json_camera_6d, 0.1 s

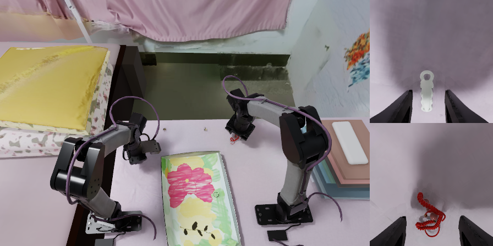R 230 54 984, 2 50 86, 80 51 -31, 49. L -195 151 945, 0 51 86, 35 80 -48, 30. Camera 912, -2 -50 -86
{"right": {"position": [0.230, 0.054, 0.984], "rotation": [0.599, -0.696, 0.396, 0.801, 0.511, -0.313], "gripper": 0.049}, "left": {"position": [-0.195, 0.151, 0.945], "rotation": [0.938, -0.300, 0.175, 0.347, 0.803, -0.484], "gripper": 0.030}}

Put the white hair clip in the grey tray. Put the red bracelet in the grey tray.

{"right": {"position": [0.226, 0.068, 1.004], "rotation": [0.586, -0.698, 0.413, 0.810, 0.494, -0.314], "gripper": 0.044}, "left": {"position": [-0.195, 0.158, 0.956], "rotation": [0.941, -0.295, 0.166, 0.338, 0.810, -0.479], "gripper": 0.026}}
